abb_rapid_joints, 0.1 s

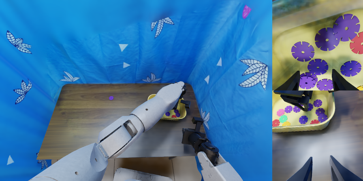R joints 24 -24 17 119 -41 -41 -26, 401 -161 116, 64 16 -75, 9 -99 -14, 27. L joints 31 -2 -45 -54 -66 25 77, 582 -88 25, 1 1 -100, -98 20 -1, 48. Torso joints -182. Base. Head 10 58. Camera 147 69 844, 53 9 -84, 18 -98 0
T_ROB_R: MoveAbsJ [24.4,-24.3,16.6,119.0,-40.8,-40.6,-26.4], vmax, fine, tool0;
T_ROB_R: g_MoveTo 26.5;
T_ROB_L: MoveAbsJ [31.0,-2.3,-44.9,-53.7,-65.6,25.4,77.4], vmax, fine, tool0;
T_ROB_L: g_MoveTo 47.8;
Set_torso [-181.8];
Set_base [0.0,0.0,0.0];
Set_head [10.2,57.5];

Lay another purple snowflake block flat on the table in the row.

T_ROB_R: g_MoveTo 28.2;
T_ROB_L: MoveAbsJ [31.3,-2.2,-46.9,-53.4,-62.8,25.6,76.8], vmax, fine, tool0;
T_ROB_L: g_MoveTo 49.1;
